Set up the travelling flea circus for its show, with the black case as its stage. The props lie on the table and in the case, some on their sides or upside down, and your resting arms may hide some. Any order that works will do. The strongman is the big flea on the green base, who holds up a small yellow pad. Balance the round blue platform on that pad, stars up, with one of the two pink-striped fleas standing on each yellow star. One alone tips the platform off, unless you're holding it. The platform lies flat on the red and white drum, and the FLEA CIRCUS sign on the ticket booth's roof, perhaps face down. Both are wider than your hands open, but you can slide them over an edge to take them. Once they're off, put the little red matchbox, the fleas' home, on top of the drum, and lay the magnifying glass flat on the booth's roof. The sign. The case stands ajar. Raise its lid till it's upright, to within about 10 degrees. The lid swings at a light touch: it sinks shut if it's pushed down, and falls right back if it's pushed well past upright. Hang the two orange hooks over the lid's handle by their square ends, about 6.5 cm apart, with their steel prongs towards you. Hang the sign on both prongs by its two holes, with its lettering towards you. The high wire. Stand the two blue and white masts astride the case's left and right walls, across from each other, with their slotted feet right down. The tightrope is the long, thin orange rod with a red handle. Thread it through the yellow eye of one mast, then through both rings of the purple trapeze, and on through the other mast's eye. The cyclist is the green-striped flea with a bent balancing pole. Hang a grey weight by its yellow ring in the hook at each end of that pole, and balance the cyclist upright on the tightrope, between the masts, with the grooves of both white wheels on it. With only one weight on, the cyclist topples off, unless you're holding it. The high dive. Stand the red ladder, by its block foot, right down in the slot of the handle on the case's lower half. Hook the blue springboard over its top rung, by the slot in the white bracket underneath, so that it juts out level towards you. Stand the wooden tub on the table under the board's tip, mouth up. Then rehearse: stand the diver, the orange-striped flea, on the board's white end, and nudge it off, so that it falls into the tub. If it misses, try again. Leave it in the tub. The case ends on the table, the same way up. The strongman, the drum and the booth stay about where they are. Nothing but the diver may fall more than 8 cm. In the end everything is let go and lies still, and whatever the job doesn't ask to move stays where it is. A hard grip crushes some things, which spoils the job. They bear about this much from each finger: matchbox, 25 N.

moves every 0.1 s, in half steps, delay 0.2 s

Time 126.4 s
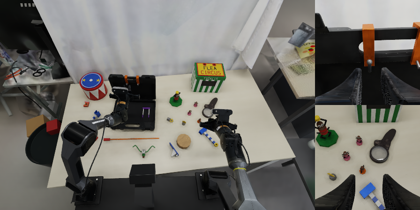C558 R570686346505567574600500493033 L455689401503517598600502496025

L495488480
L495488482
L497488486
L497490488
L496490492
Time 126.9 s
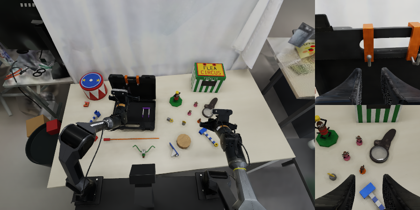C558 R570686346505567574600500493033 L455688397503517598600502496025

L496490494
L498490496
L498490498
L498492498
L496490498
L496492498
L498496498
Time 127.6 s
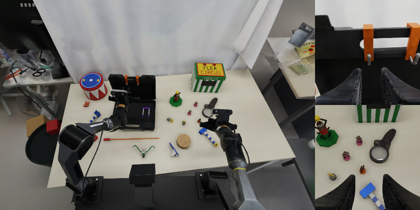C558 R570686346505567574600500493033 L455688396503517599600502497025

hold
hold
hold
R501502512500504504509 L486490495496502498500
R505504524500510508509 L473482489492504496500
R508504542501516516525 L457474474484508493500
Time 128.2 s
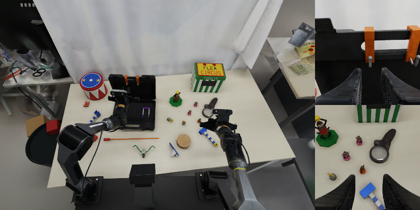C558 R570686346505567574600500493035 L455687396503516599600501497025

R513502557503518520521 L442472463480510491500
R513498565503520520511 L438474459476510491500
R512498567505522522523 L441484451476510495500
R514500567505524524522 L443492443476508497500
R516500567505522522511 L443498439476506499500
